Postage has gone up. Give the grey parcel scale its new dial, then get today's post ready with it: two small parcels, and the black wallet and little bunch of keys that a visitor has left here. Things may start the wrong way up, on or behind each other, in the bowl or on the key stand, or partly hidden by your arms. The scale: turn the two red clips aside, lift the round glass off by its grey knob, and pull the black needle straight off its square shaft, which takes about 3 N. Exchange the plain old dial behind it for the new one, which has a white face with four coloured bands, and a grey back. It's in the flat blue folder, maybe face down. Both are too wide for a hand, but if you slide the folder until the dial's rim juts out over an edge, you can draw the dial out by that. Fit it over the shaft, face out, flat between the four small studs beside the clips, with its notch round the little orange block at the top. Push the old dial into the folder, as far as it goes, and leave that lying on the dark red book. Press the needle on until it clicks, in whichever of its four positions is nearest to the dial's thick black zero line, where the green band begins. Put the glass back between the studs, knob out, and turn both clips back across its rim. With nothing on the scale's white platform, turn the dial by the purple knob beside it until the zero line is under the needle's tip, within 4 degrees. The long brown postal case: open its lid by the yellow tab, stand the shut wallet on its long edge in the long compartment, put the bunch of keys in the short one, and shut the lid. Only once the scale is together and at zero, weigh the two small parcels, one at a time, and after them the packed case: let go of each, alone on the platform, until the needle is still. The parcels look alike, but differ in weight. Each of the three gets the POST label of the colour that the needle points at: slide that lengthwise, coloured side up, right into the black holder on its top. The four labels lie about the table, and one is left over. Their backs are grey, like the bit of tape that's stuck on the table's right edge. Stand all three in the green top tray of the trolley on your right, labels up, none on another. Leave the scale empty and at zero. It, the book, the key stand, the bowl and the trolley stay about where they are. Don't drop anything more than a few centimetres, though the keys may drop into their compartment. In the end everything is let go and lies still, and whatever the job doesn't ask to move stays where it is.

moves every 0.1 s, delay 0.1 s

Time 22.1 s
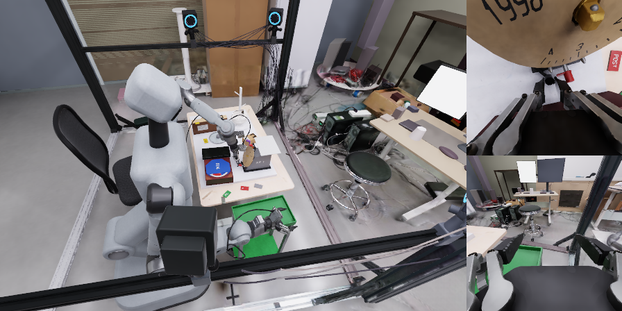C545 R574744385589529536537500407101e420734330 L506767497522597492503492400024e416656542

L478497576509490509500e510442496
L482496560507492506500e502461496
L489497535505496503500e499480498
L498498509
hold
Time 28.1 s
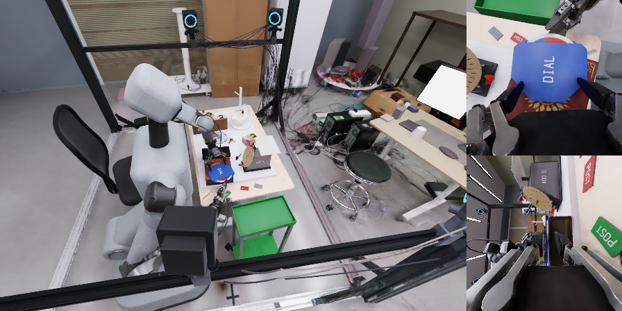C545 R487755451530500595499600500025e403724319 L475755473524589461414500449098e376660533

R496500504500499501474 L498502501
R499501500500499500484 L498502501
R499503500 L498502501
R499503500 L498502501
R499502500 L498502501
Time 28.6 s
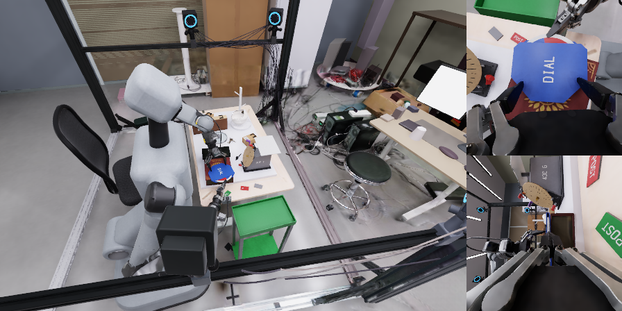C545 R487754453529499596499600501003e406725317 L475755472524589461414500449099e376660533

R499502500 L498502501
R499502500 L498502501
R499503500 L498502501
R499503500 L499502501
R499502500 L499502501
R499502500 L498502501
R499502500 L498502501
R499502500 L499501501
R499502500 L499502501
R499502500 L499502501
R499502500 L499502501
R499502500 L498501501
R499502500 L498501501
R501502494499501500498 L499502501
R504501488 L499502500
R508501475499505500498
R511501466500509500498e490485482
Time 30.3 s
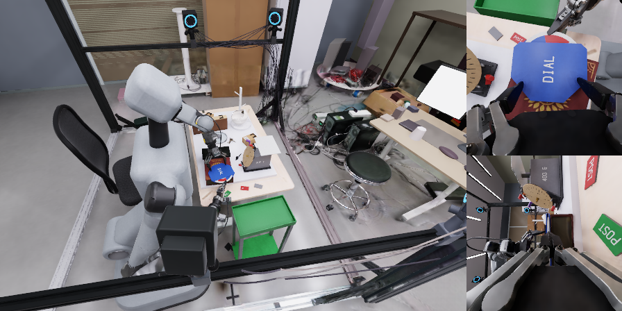C545 R487754450530500595499600500003e405724316 L475755473524589460414500449099e376660532

R515501464500511501498e488484485
R519501465500511500498
R529500469500511499498
R536499473500511500498
R538498477500511500498
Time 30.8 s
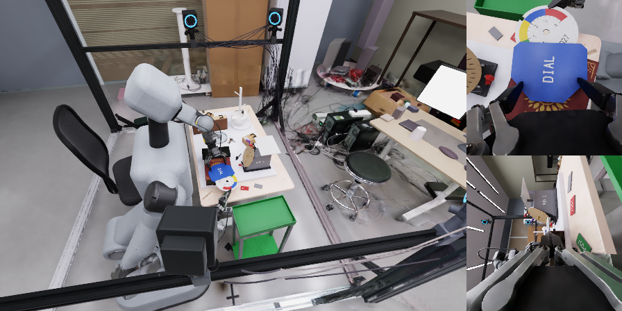C545 R496755435545500589498600500003e401718311 L475755473524589460414500449099e376659533

R535497480500510499498
R528496485500508499497 Le503493502
R522496488501506499498 Le503493502
R513496493501503499497 L500489500499500500492
R507495497 L501476499499500500492
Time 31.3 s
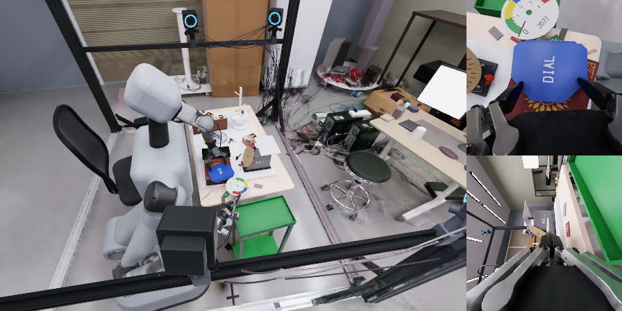C545 R508756428556502583498600499003e400719313 L475754473523589460414500449098e377658533

R504493499 L513474493496498496474
R504493499 L522479487493497494478
R504492499 L522487486492496494463e506493504
R503492499 L522491487492496493474e507491504
R503493499e505500495 L519494487491496493464
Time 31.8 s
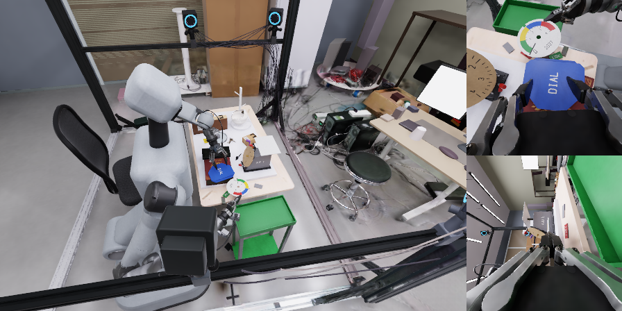C545 R509756427556502583498600499003e400719313 L482746468531582453417500444059e375659532

R503493499e505500495 L519494487491495492476
R503492501 L516494488491494493485
R503492501 L513493489491495493500
R503492500 L508496494495497496500
R503492500 L503499498
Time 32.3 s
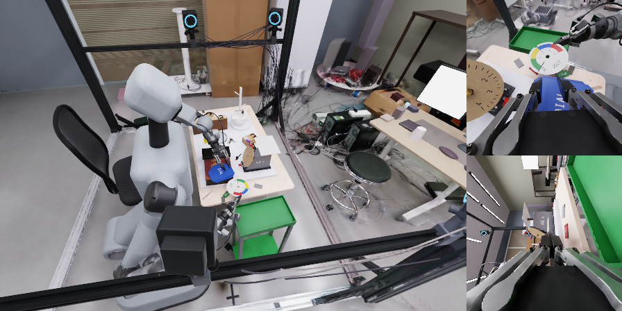C545 R509756427556502583498600499003e401719312 L489743463545571445422501438030e375658532

R503492500 L502498499
R503493500 L502497499
R503492500 L502497499
R503492500 L502497499
R503492500 L502497499
R503492500 L502497499
R503492500 L501498499
R502494500
R501496500
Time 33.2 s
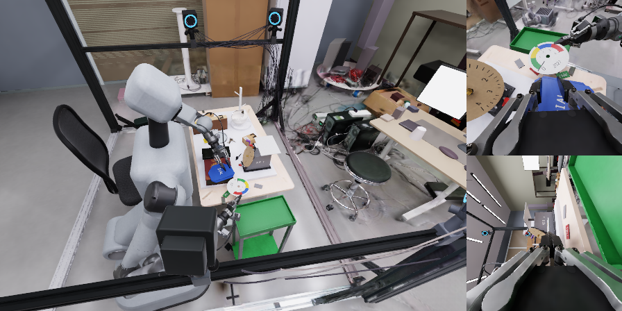C545 R510755427556501583498600500003e402720312 L490743463546570445423501437030e374658532

R501498500
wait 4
R501487509502497497498 L494492507493496500500
R501475518504494495498 L487484514485493501500
R502461530506490491498 L486483525481489503500
R502454537507488489498 L488482529481488503500
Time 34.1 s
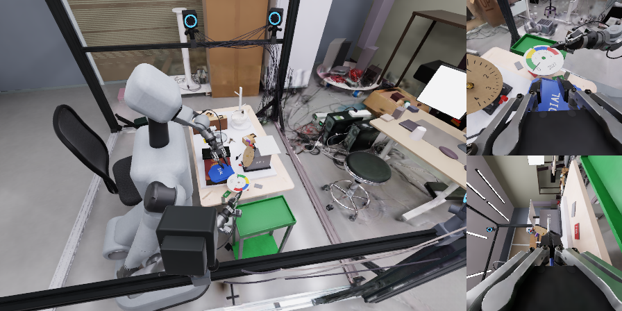C545 R510748432551495586503600504003e406722313 L486738464548561437426490433030e366661526

R504452541507487487498 L490482531481488503504
R503453542508487487498 L490482531480489503500e484496486
R503457544508486487498 L492482532480489503505e490493492
R503460546508485487498 L493484532480489504500
R505463547508485486498e570517524 L495483532480489503500
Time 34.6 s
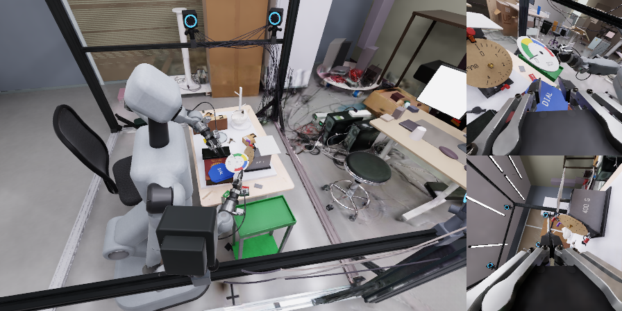C545 R511727450530476592520596519003e423731319 L482727476557540429438464430033e356662518

R505465548508484486498e578511526 L496484532480489503500
R504474544507485487498 L498483532479489503500
R504480540506487488498 L499483532479490503500e500497500
R503490531504491492498e553494522 L501483533479490503500e502496503
R504494524502493494498e547491513 L502485532480490504500
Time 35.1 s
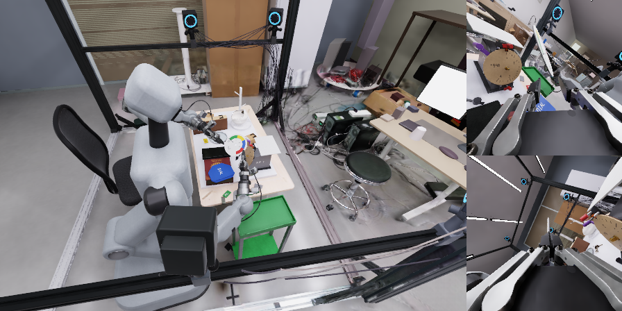C545 R512709474496458590535584541003e456736335 L481714492571512430453434442035e354663516

R500502513500496497498 L508486527481491504500
R501502505 L513486522482491502500
R500503501e512495493 L518493504491495501500
Re514493491 L520501488
R499503501 L518499483e512496512
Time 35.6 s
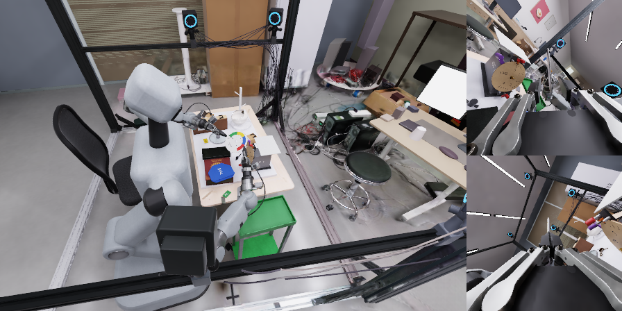C545 R513708478491456589536582544003e468734337 L487708501579498439463418455035e355663517

R499502501 L514500485e511495511
L507503491499501501465
Re505498497 L502502496499501501465
Re505498497 L500501500500500501476
L500501500
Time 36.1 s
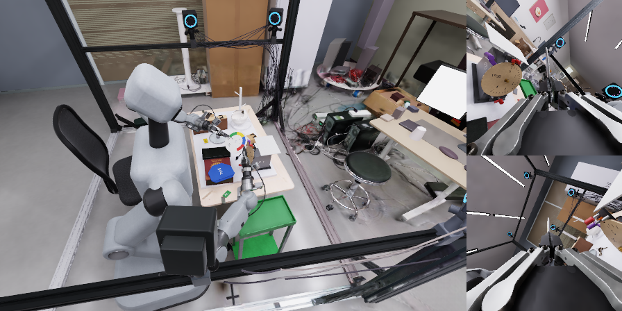C545 R513708478490457590536582544003e471732335 L492707497579497439463418456003e358663520

hold
hold
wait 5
R500501500500500500521
R500500500500500500521
R500500500500500500517
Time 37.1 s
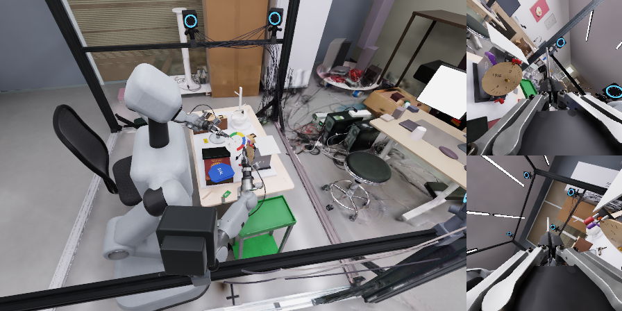C545 R513709478490457590536583544011e471732335 L492707497579498439463418456003e358662520

R500499500500500499506
hold
hold
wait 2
R502505488
R503510476
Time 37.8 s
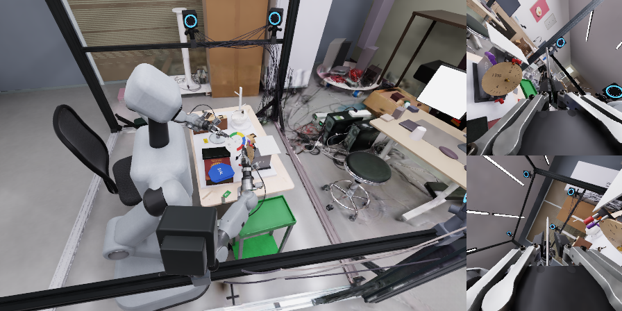C545 R513709478490457590536582543023e471732335 L492707497579498439463418456003e358662520

R512528478496504489500 L486504499502501505498
R518539486493507478500 L473508499504501510498
R526544493491510472500 L459511500508501519498
R527546497491510469500 L451514500511502526498
R524542500492508472500 L455512503513504529498e488436483
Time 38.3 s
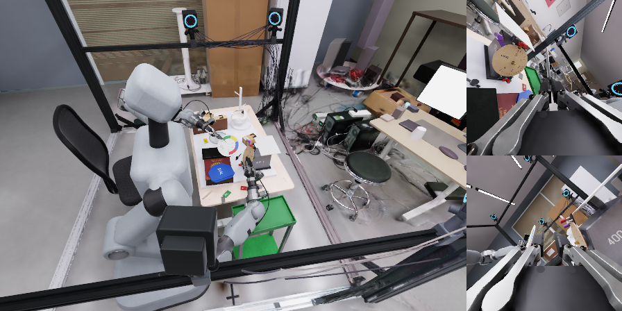C545 R520725470487470594566568531023e476729329 L479712496576519438481415450003e351654513

R523538501492507475500 L461512504513505530498e505428498
R515528503494505482500 L470514504513507532498
R510520505496504488500e502501508 L476515507513506532498
R504510504499502495500e499502506 L486517507511506529498e578405521
R503502501 L491519507510506528498e592417517
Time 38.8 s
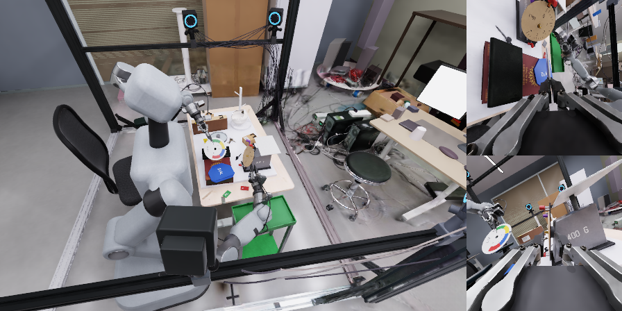C545 R527740471488485598588543518023e481726331 L464719500549566443519428433003e359619512

L498518507508505523498e585440513
L502515506506504518498e574460509
L501509504503503509498
L499504503501501503498
L500501502
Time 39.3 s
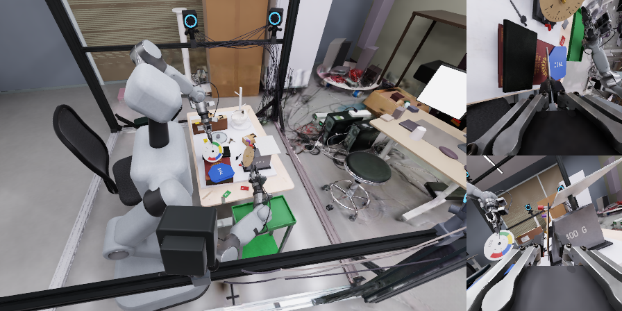C545 R528741471489484598588543517023e481727332 L463725502525581448533442426003e389596516

hold
hold
R499498508
R498496516499501500500
R497495521499502499500
R496495519
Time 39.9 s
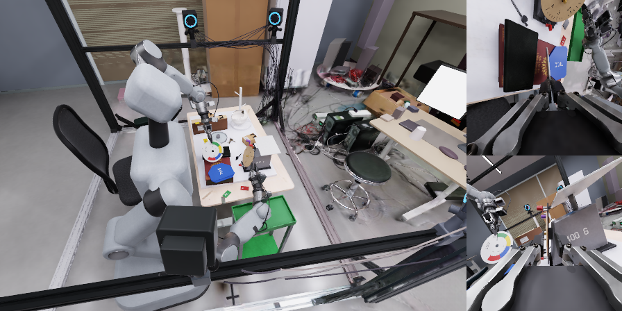C545 R528740474490485598588544516023e481727334 L463725503525581448534442426003e389596516

R496496515
R499498510
R501500505499501500477
R501501502499501500477
R499500500500500500486
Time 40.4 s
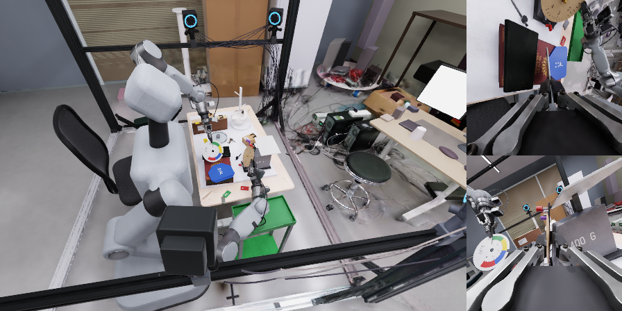C545 R527738481491485598589543515009e481728337 L463725503525581448534442426003e389596516

hold
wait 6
R494498498
R488495497
R480492496
R475489496
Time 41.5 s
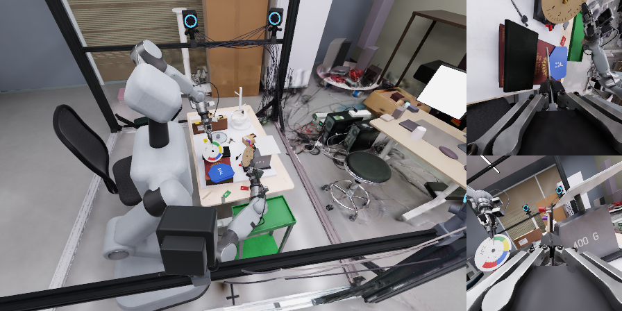C545 R525738480492485599589543514003e480728336 L463725503525581448534442426003e389596516

R470477496494507503498
R468463496489515507498
R461449491487519512498
R465445490487521515498
R475456492494513509498
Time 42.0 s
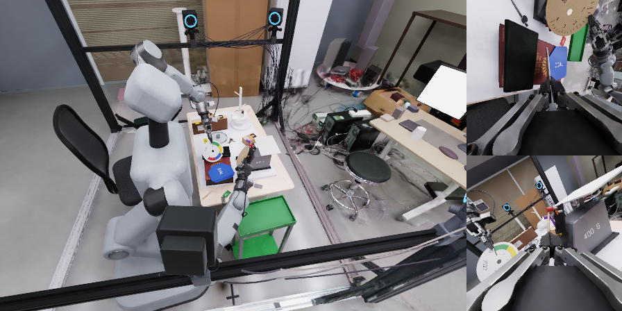C545 R514729477518507598581555481003e465729320 L463725503525581448534442426003e389596516

R481463486498511515498e464510504
R492476477494517525498
R491472473498517531498
R496474470503515532498
R505487466506512533498e475503507
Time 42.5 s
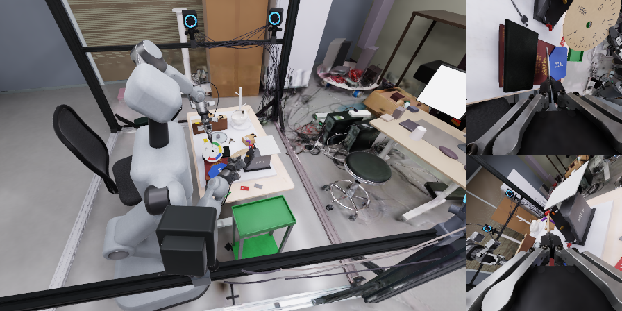C545 R508718466536530589543579456003e445734323 L463725503525581448534442426003e389596516

R508492465509510534498e485499498
R514504459511510532498
R513510456515509531498
R510530454516510520498
R507544455516512509498
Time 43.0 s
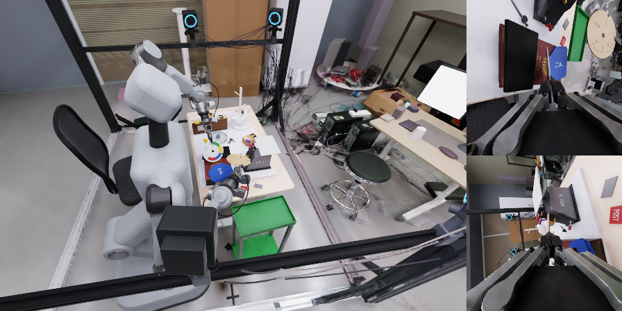C545 R511719448531530590485595473003e428732320 L463725503525581448534442426003e389596516

R494561461512511500498
R492563466509513492498e446469485
R488559475507511491498e462479496
R487553480505510491498
R492538486504508493498
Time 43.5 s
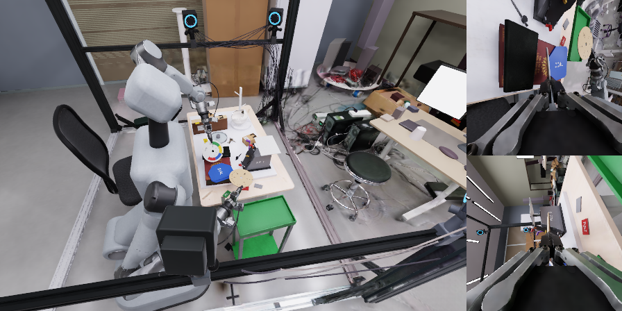C545 R510743431551506586493600497003e402719311 L463725503525581448534442426003e389596516

R493529491502505496498
R498513496501503497498
R499504499
R501498501
R501497501
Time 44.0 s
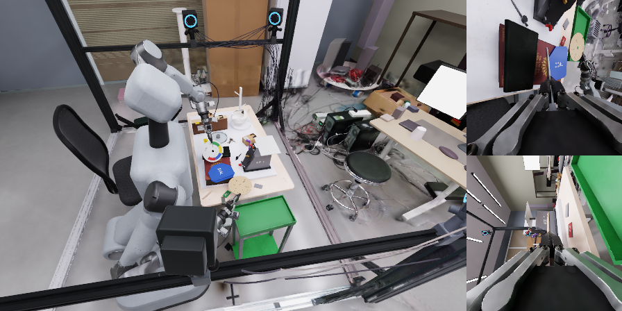C545 R508753428557501582499600499003e398719314 L463725503525581448534442426003e389596516

R501496501
R501496501
R501496501
R501496501
R501496501
R501496501
R501496501
R501497501
R501498501
hold
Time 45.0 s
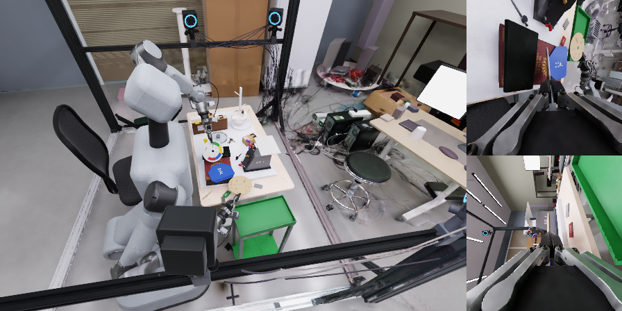C545 R508753428557501582499600500003e398718314 L463725503525581448534442426003e390596516

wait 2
R495501500500499500498 L501508498501498497498
R489503501500498500498 L502515497502496494498
R487506502500497500498 L500514492501497496498e516492499
R488508503499497500498 L500510492e525489499
R487508505499497500498 L497506495
R485506506499496500498 L498502497
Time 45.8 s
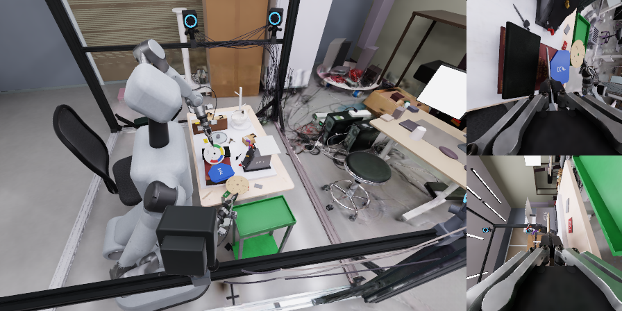C545 R504754429554500584500600500003e398718312 L465730502532581451533442426003e394594516

R481505508499495501498 L498501498e517491497
R478504510499494501498 L498501498e521489496
R472503515500492501498 L498501499
R469502519501491501498 L498501499
R474503525501489501498 L498501499
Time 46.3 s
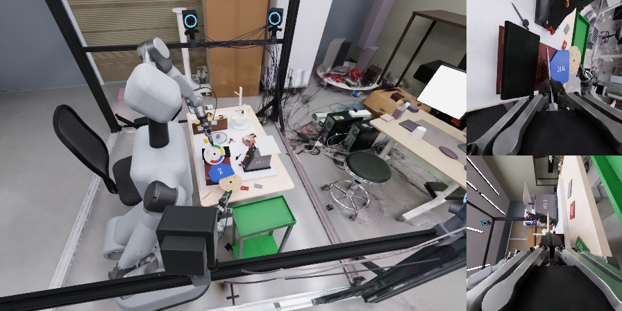C545 R494754435545500589500600500003e400718311 L465730501532581451533442426003e400591516

R480502530500487501498 L498501499e515493497
R489502529500488500498 L498501499e518492496
R491502528500490500498 L498501499
R494502522500494501498 L498501499
R494502516500496501498e513507502 L498501499
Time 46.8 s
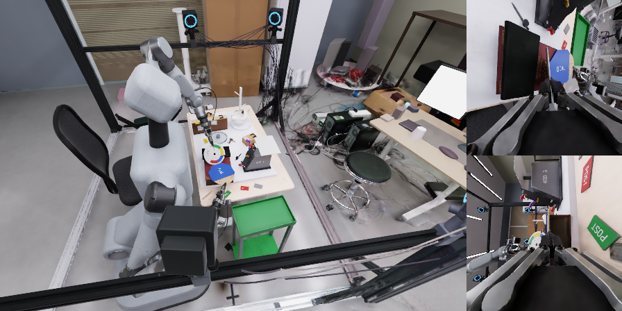C545 R486754449528499596499600501003e407723313 L465730501532581451533442426003e404589515

R494502513e512505499 L498501499e511496497
R495502512499498500498 L498501499e513495497
R496502507 L498501499
R499503502 L498501499
R499503501
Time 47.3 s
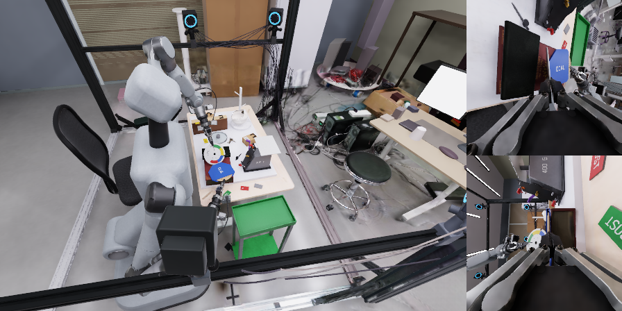C545 R484754454525500597499600501003e410725314 L465730501532581451533442426003e407588514

R499503500
R498502500
R498502500
R499503500
R499503500
R498502500
R498502500
R499503500
R499503500
R498502500
R498502500500499500514 L497486503500500500498
R499503500500499500512 L497472506499500499498
R500502489500500500510 L517466505494499483498
R502502479 L534468502489498469498e467522517
R509482485503497497508e515496483 L538471499487497464498e466539530
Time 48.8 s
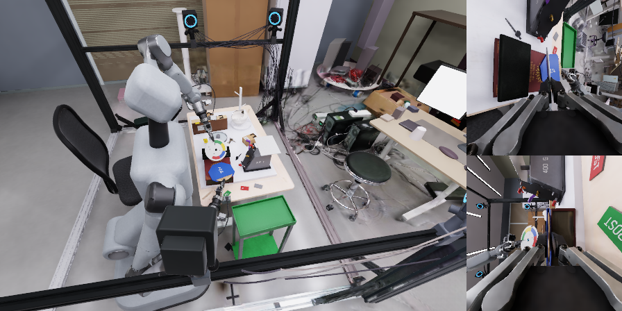C545 R484754453524499597499600502013e411725314 L467721502539576447527436428003e404586511

R516461498507494494507e528503489 L538471499487498463498
R522447509511492490513 L535473499488498466498
R522446514512490488509 L531476500489498469498
R526451520513487486513e567518513 L523481500492499477498
R529454524514485485509e583517520 L516488501495499484498
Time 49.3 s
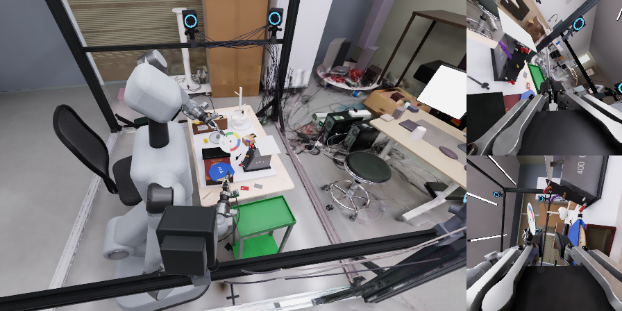C545 R492733453510480597512597519028e428728313 L486706500574522436479418447003e390610527

R531464530514483483509 L509492503498499491498
R532470535514482483505 L503497502499499497498
R528481536511486486500e585496548 L501498502
R523488534507490489500e573487541
R507495529502494494500 L501499501
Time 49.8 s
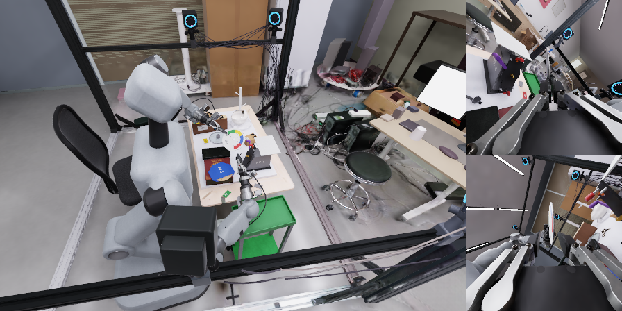C545 R505714469475458587528583548038e467732331 L489704500576512437471419449003e389617530

R499493526
R494495520
R495493516e516493502 Le493504499
R498495508500500501461e516492497 Le493504499
R497501503499499499461
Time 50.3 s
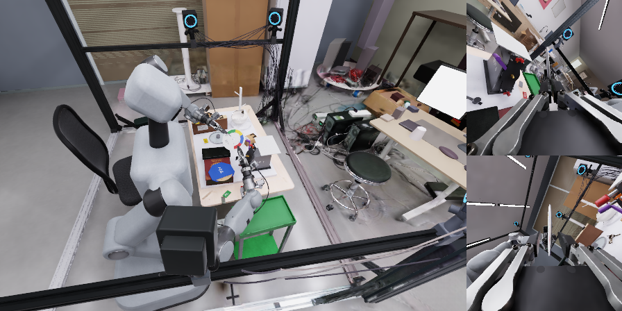C545 R505710479472457586529581551038e477730339 L489704500577512437471419449003e388617530

R500502500499500500473
R501502500500500500492
hold
hold
hold
